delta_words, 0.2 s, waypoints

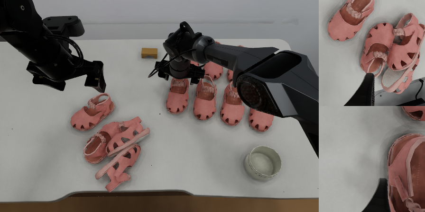R 65 638 488, 8 96 27, 97 -1 -24, 72. L -169 440 319, 21 97 13, 97 -18 -18, 92. Camera 712, 0 86 52, 100 0 0

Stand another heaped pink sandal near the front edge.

R right 10 up 30 near 20 tipnear 1 tipright 1 open 1 L down 30 away 20 cw 8 tipleft 4 open 1
